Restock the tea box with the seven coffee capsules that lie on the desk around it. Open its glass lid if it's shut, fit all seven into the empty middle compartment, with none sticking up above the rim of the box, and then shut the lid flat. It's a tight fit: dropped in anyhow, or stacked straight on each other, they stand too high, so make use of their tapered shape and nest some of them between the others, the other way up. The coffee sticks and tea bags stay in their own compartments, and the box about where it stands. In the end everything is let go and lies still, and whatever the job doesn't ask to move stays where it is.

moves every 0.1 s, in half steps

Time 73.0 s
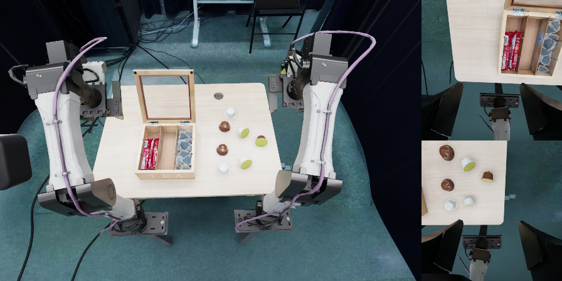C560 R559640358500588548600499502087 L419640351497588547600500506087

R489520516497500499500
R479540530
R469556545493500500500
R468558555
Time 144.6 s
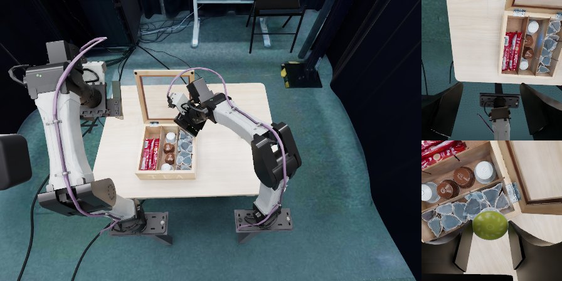C560 R475684369442578523535499594053 L419640351497588547600500507087

R436492476486464471500
R437498478488466470500
R467504474489476474500
R476508473490478473500
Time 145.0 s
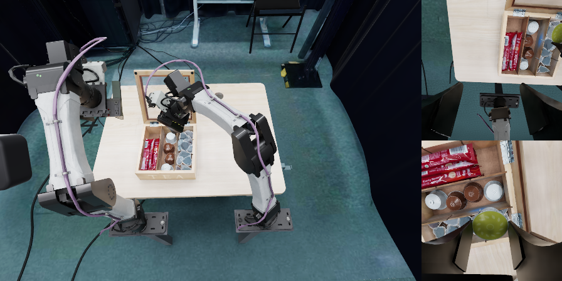C560 R463683369445583512520499598053 L419640351497588547600500507087

R482510476490480473500
R472506485494480475500
R487510480493484478500
R499514475493486478500
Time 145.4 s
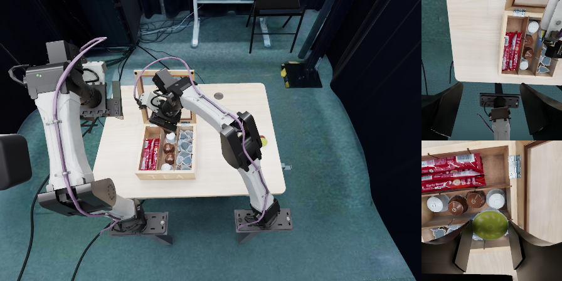C560 R456684369449586505510500599053 L419640351497588547600500507087

R503514479496488479500
R497514483497490480500
R496516482497490480500
R498514482497490480500
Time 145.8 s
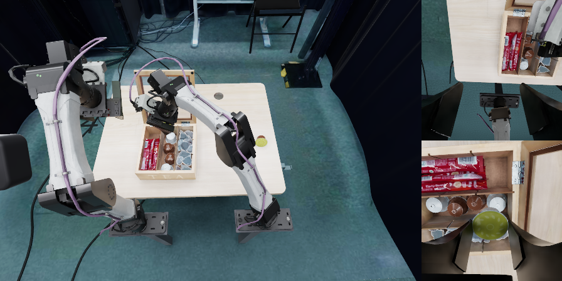C560 R453686369451587503506500600053 L419640351497588547600500507087

R501512483497490480500
R501512483497490483500
R504512481497492483500
R509510480497494483500
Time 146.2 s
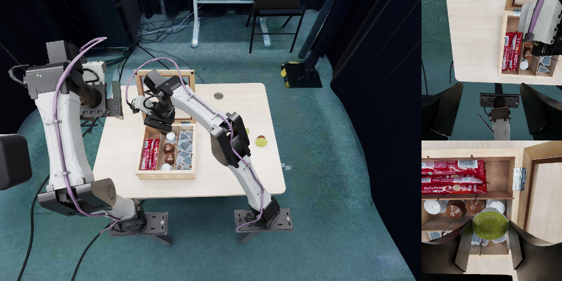C560 R451687370453588501502500600053 L419640351497588547600500507087

R512506481498496485500
R513504483499498487500
R514504482497498488500
R513504483497498488500
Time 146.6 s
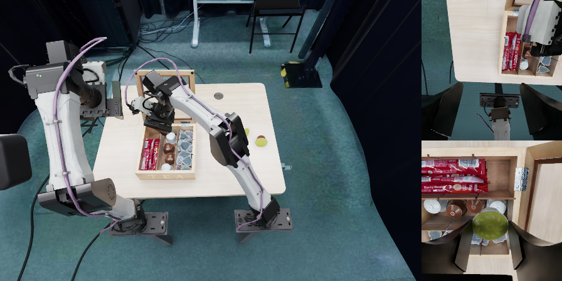C560 R452687369455589501501500600053 L419640351497588547600500507087

R511502484498498489500
R510502489497500492500
R510504494499500494500
R506502499
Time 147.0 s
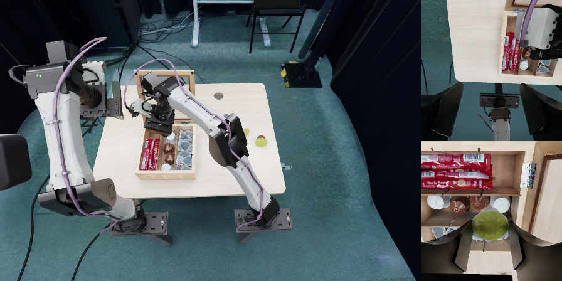C560 R453687367459591500500501600053 L419640351497588547600500507087

hold
hold
hold
hold
R496516500503500508500
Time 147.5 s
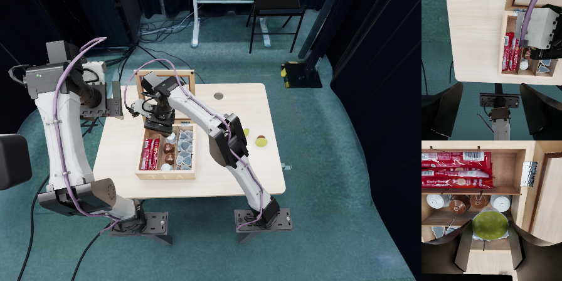C560 R453688367459591499500501600053 L419640351497588547600500507087

R496528500504500514500
R494530499503500517500
R485496510509500522500
R472462520514500526500
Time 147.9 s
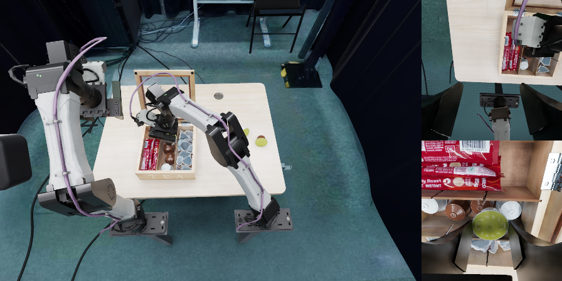C560 R455699365462592496500504600053 L419640351497588547600500507087

R479462515514500522500
R483466511510500520500
R487470506508500516500
R486468508508500516500
